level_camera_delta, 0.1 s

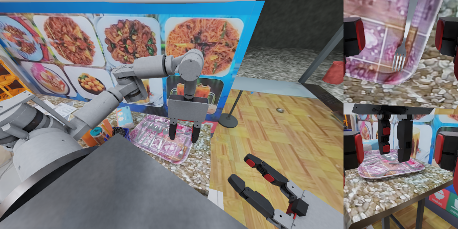R 286 488 199, -63 -1 77, 77 -1 63, 106. L 70 582 419, -1 100 0, 98 1 -22, 106. Base. Head 35 43. Camera 665, 0 68 73, 100 0 0

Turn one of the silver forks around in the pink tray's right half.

R500500500500500500500 L500501501500504499471 E500500
